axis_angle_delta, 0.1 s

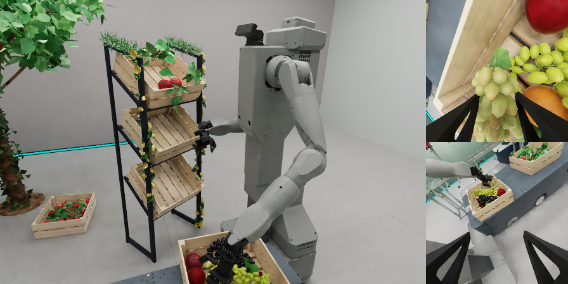R 338 -103 884, 27 84 -46, 82 -46 -35, 89. L 512 572 596, 41 11 -90, -74 -54 -40, 58. Camera 750 1244 1466, -31 -89 -34, -95 33 0

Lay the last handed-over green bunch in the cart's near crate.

right position: 0.0 0.0 0.0; gripper: 9.0
left position: 1.0 -0.5 -2.6; rotation: -0.55 -0.77 -0.32 1.0; gripper: 4.3
